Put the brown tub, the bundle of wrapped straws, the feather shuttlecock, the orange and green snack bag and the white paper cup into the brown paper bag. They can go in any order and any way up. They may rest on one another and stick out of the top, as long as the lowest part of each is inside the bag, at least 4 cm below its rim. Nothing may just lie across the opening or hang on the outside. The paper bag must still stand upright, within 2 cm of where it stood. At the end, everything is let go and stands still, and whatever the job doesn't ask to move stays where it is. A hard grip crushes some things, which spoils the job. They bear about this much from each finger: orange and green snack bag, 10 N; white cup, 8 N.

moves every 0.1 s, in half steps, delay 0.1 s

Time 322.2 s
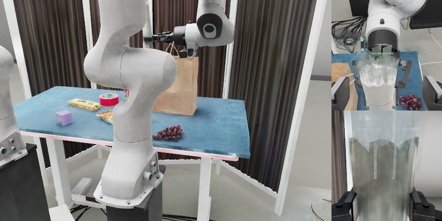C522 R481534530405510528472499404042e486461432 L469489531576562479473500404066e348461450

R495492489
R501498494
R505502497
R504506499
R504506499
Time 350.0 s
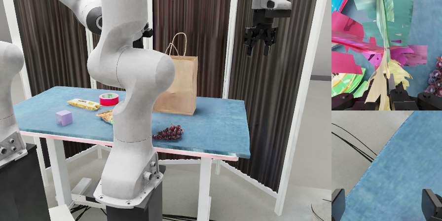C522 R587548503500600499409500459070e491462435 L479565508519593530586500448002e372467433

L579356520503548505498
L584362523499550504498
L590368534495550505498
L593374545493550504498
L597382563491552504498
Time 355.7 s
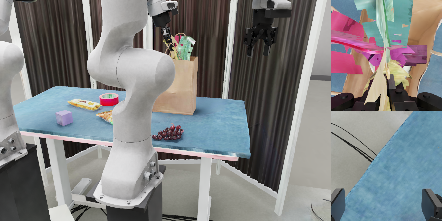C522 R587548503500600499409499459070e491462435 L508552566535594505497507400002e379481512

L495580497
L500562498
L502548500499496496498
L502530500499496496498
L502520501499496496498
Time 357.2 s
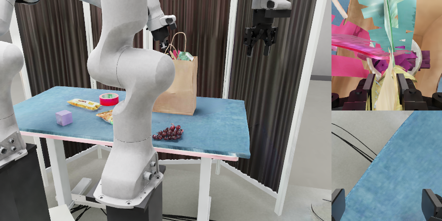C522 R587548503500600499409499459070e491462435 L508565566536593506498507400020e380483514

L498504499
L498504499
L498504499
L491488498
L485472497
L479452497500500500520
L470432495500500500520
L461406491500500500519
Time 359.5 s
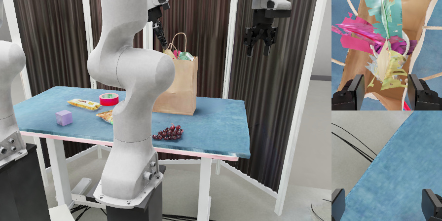C522 R587548503500600499409499459070e491462435 L500545565535593507498508400040e373473504

L502508501
L503504503
L505500503
L507500502
L507500502
L507500502
L507500502
L487482491500506500540
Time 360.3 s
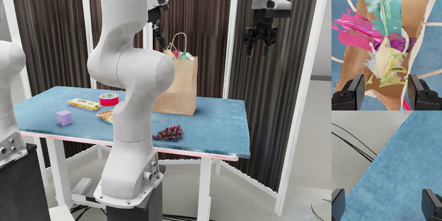C522 R587548503500600499409499459070e491462435 L499546564535594506498507400040e373473504

L468466479501514504540
L442472463502520508540
L418486450505520513530
L402506441508520517518
L414516451509514519500
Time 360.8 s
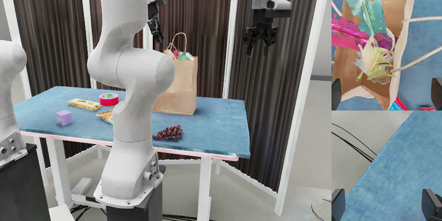C522 R587548503500600499409499459070e491462435 L496541561538593501489505401081e370471501

L415536453511512520500
L419550454511514520500
L416558450511518520500
L426552466513512520500
L425560471516510523500
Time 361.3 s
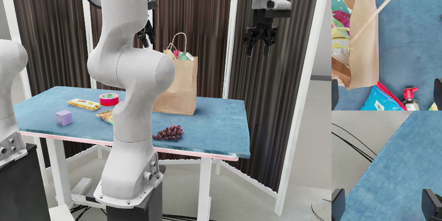C522 R587548503500600499409499459070e491462435 L484546550534594495473504404085e370464482

L428564468516512525500
L429568462513516521500
L443552467510514516500
L445554468510516514500
L447558468510516514500
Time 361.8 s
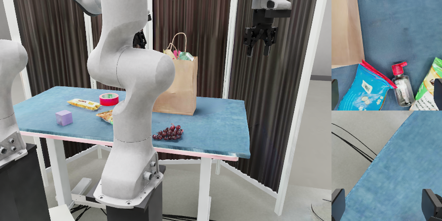C522 R587548503500600499409499459070e491462435 L474557544525597497464507407085e377463465

L446568464510518514500
L456556471509514510500
L458560471509516510500
L457562473509518510500
L454570470509520512500
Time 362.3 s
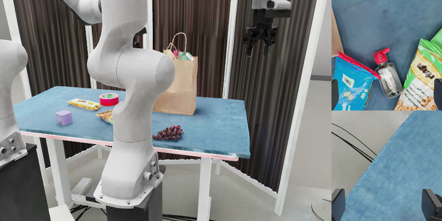C522 R587548503500600499409499459070e491462435 L466570537519598496452505412085e377463461

L461558474509516510500
L463564474509518510500
L465570474509520512500
L462580472509522512500
L472568476507520511500
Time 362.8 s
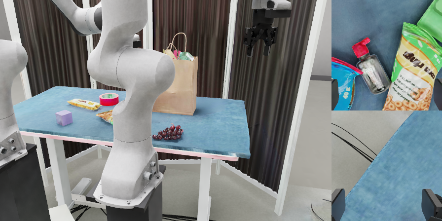C522 R587548503500600499409499459070e491462435 L458582533513599497443505418085e377463461

L474574477504520509500
L476578479502522508500
L480582476499520506500
L493570471494514499500
L509562467486512495500
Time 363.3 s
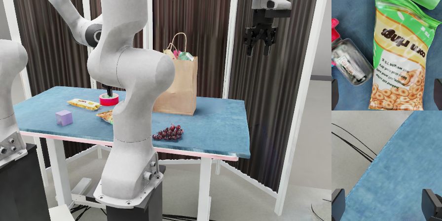C522 R587548503500600499409499459070e491462435 L450595530501600505431504428085e375463470

L509558471486510495500
L507552476491508498500
L507546478496506501500
L506536482
L505530486503504503500
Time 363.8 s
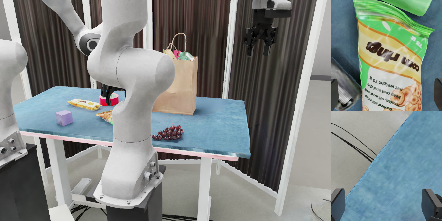C522 R587548503500600499409500459070e491462435 L450604527503600499426501433085e369465489

L504526491
L502524493502502501500
L502526493502502501500
L501524494
L502520493
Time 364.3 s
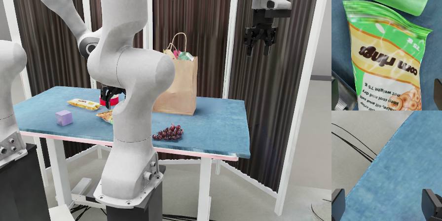C522 R587548503500600499409500459070e491462435 L449608526501600500423501436085e369467493

L505516495
L505512497
L505510497
L505508497
L505506497
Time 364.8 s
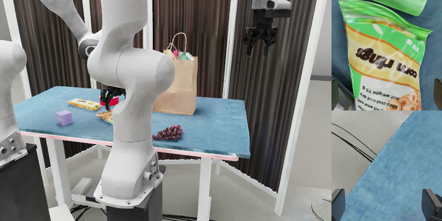C522 R587548503500600499409500459070e491462435 L449610525501600500423501436085e370468495

L504502499
hold
L501498506
L501496506
L501496506
L503498503
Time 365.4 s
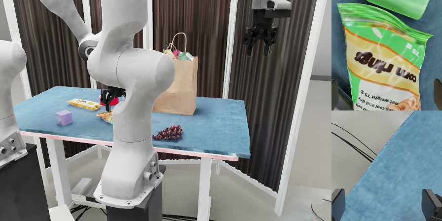C522 R587548503500600499409500459070e491462435 L449611525501600500424501435085e370468496

hold
hold
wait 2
L497522503500502502500
L493544506
L497560503
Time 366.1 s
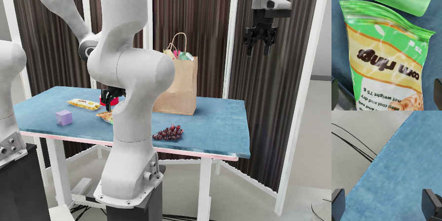C522 R587548503500600499409500459070e491462435 L449611526501600502423501436085e370469497

L503566497
L509564494493500498500
L511556495493500498500
L512542499
L513530501
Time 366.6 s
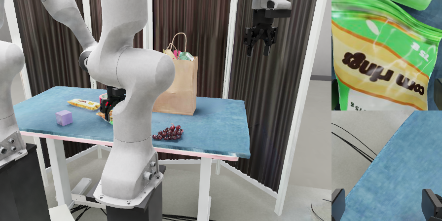C522 R587548503500600499409500459070e491462435 L447622526499600501423500436085e374474505

L511514503
L511504503
L511500503
L509498504
L509496504
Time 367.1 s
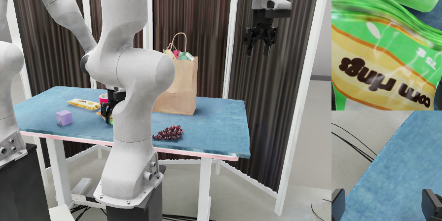C522 R587548503500600499409500459070e491462435 L448626525499600499423499436085e375477509

L509496504
L509496504501500498495
L507498502501500498495
L502498501501500498495
hold
hold
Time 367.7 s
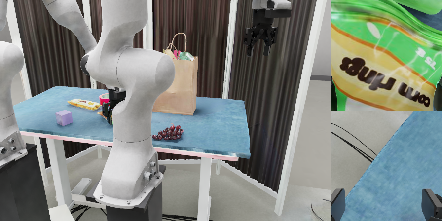C522 R587548503500600499409500459070e491462435 L449625526501600500423500436080e375477509

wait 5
L498482499
L496462499
L496434499
L492406500
L483382525503502505500
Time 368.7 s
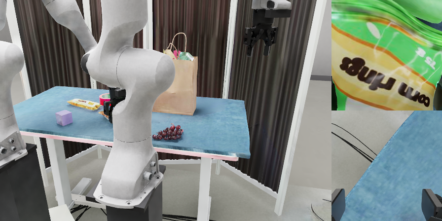C522 R587548503500600499409500459070e491462435 L451624525503600499424501435080e375477508

L474370547506504509500
L470366573507504511500
L472368589507504511500
L482368595509506510500
L493366590508508508500
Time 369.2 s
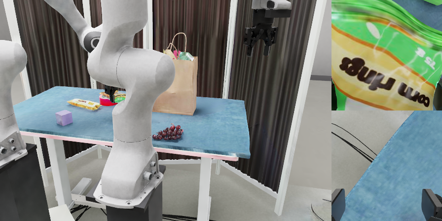C522 R587548503500600499409500459070e491462435 L452603534504600499424502435080e368467494

L506364577510512508500
L514360567510514508500
L520358559513516509500
L523356554514518509500
L526356549516518508500
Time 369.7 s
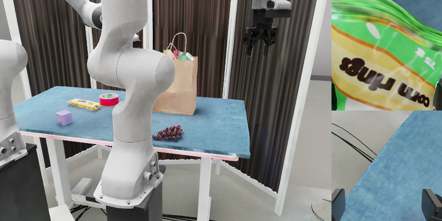C522 R587548503500600499409500459070e491462435 L455577554502600509421507439080e370463482

L530358548516520508500
L539364542523526509500
L550372537529530511500
L559394523534534512500
L566414509536536514500
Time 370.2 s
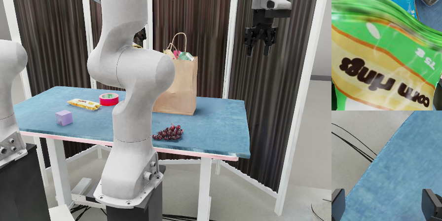C522 R587548503500600499409500459070e491462435 L464551567502597526414515451080e371463478

L570432500536534514500
L573444497536534512500
L580450497535532510500
L582454501534534506500
L585456502532534505500
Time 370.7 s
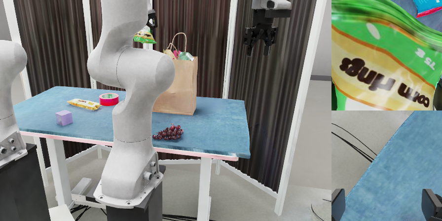C522 R587548503500600499409500459070e491462435 L476537569502585553405518475080e373463478

L584456507532534505500
L582456509532532507500
L582454509532532507500
L584460508532532507500
L586464506534532506500
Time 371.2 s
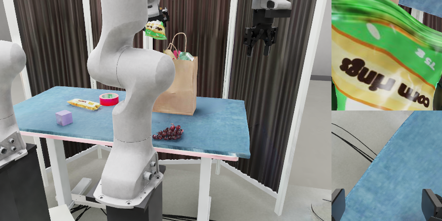C522 R587548503500600499409500459070e491462435 L490528571513568572402517501080e374465483

L588486499535532508500
L591508493535530508500
L587526487532528507500
L579532487526524506500
L566528492522518507500
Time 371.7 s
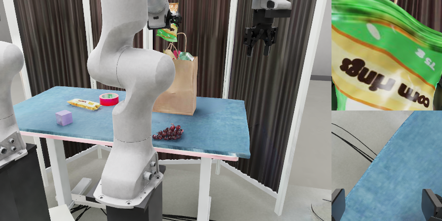C522 R587548503500600499409500459070e491462435 L506527570527549583404511525080e378468490

L545516499516512506500
L536504506515508504500
L531496507515504503500
L526492506513502503500
L524492505513502501500
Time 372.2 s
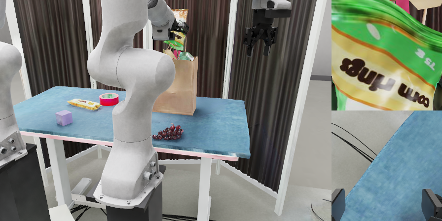C522 R587548503500600499409500459070e491462435 L514533568535541584407505536080e382472496

L522490505511502502500
L520492506511500502500
L520492506511500502500
L518490506511500502500
L514488507509498502500
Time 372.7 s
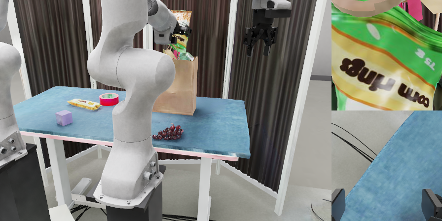C522 R587548503500600499409500459070e491462435 L518535567538537585409503540080e384473497

L509486510506496501500
L505482511504494501500
L503480512504494501500
L503480512504494501500
L503480512504494501500
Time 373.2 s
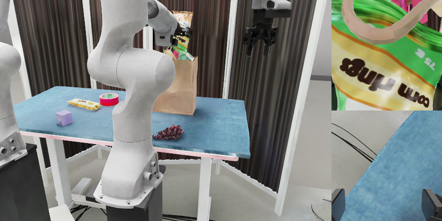C522 R587548503500600499409500459070e491462435 L519536566539536585409502541080e385474498

L504484507
L503490503
L502498501
hold
hold
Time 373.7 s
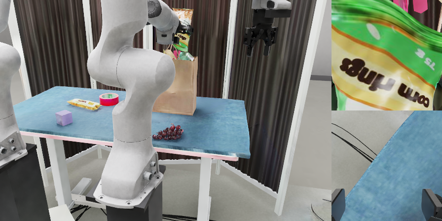C522 R587548503500600499409500459070e491462435 L519533568537534587408502539080e386474498

hold
hold
hold
hold
hold
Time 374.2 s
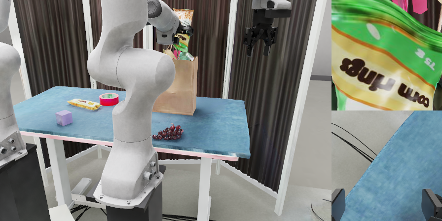C522 R587548503500600499409500459070e491462435 L519534568537534586408501539080e386475499

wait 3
L496520501
L498540499
L497562497
L499576494
L501576494
L501570494
L501560494503502495500
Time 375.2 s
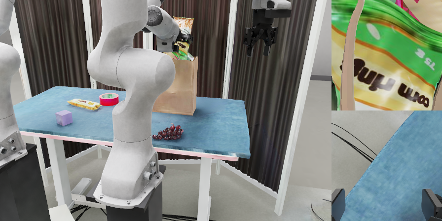C522 R587548503500600499409500459070e491462435 L519542568536537586408499539080e388477502

L499550494504502493500
L497542497504500493500
L495536497504500493500
L497524497505500495500
L497520495505500495500
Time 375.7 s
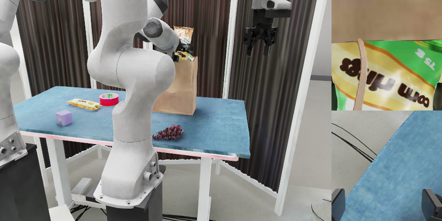C522 R587548503500600499409500459070e491462435 L519553567536537585408499539080e390480505

L497518497504500493500
L497514497504500493500
L495510497504500493500
L495506497505500495500
L495502497505500495500
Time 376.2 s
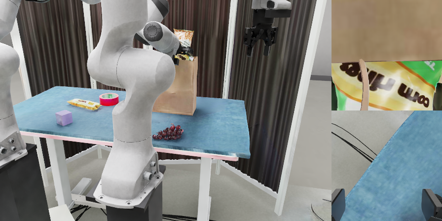C522 R587548503500600499409500459070e491462435 L520556567536538585408499539080e391481505

L495502497505500495500
L495502497505500495505
L495500497505500495505
L495498497503500495505
L495494497
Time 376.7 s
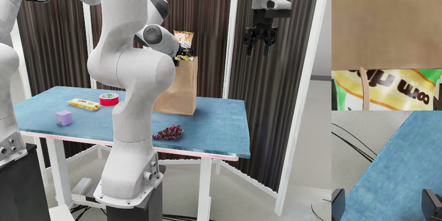C522 R587548503500600499409500459070e491462435 L520557567537536586408500539085e392482505

L496492499
L494492499
L494492499
L493496498
L495498497
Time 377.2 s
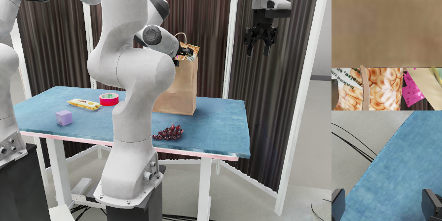C522 R587548503500600499409500459070e491462435 L520556567537535586408501539085e392481505

hold
L498502499498492500500
L500502498498484500500
L499502496498472500500
L500504492496466501500
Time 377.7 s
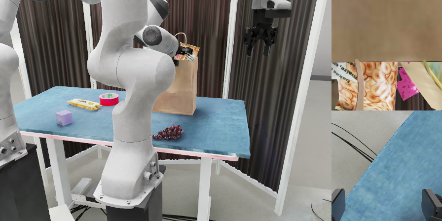C522 R587548503500600499409500459070e491462435 L518555567534533588407501536085e392481503

L506506492494462501500
L511512495492460500500
L514520499490458500500
L515530503488456501500
L515538504486456501500
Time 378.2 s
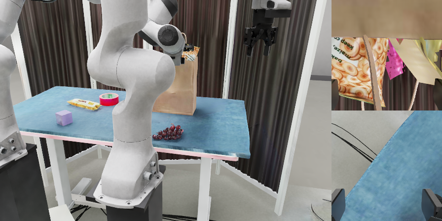C522 R587548503500600499409500459070e491462435 L516550564514528595401501514085e398483500

L515542504484456502500
L515544504484456502500
L513544503484458502500
L513544503483468504500
L513546503483480504500
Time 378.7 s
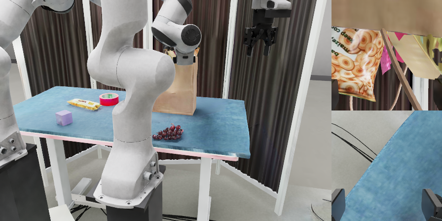C522 R587548503500600499409500459070e491462435 L516549564492528596401504490085e408490499

L510546506483488506500
L504542507483490506500
L502538508483492508500
L503538503485492508500
L507530502487494507500
